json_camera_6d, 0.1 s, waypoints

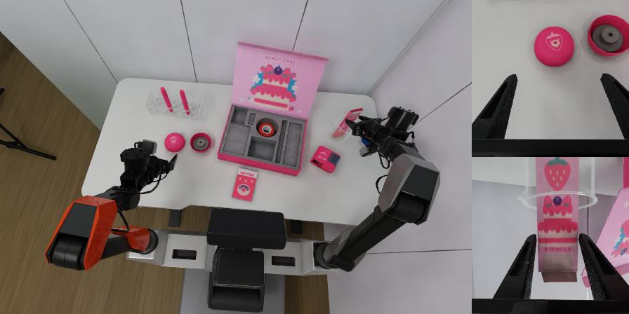R 430 -139 887, -22 -50 84, -97 23 -11, 47. L -266 -7 884, 16 -54 83, 98 20 -7, 94. Camera 907, 2 -39 -92
{"right": {"position": [0.430, -0.139, 0.887], "rotation": [0.138, 0.837, 0.530, -0.967, 0.231, -0.112], "gripper": 0.047}, "left": {"position": [-0.266, -0.007, 0.884], "rotation": [0.126, -0.820, -0.559, 0.978, 0.196, -0.067], "gripper": 0.094}}

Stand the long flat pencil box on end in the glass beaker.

{"right": {"position": [0.430, -0.139, 0.888], "rotation": [0.138, 0.837, 0.529, -0.967, 0.230, -0.111], "gripper": 0.066}, "left": {"position": [-0.266, -0.006, 0.884], "rotation": [0.129, -0.818, -0.560, 0.977, 0.202, -0.070], "gripper": 0.095}}
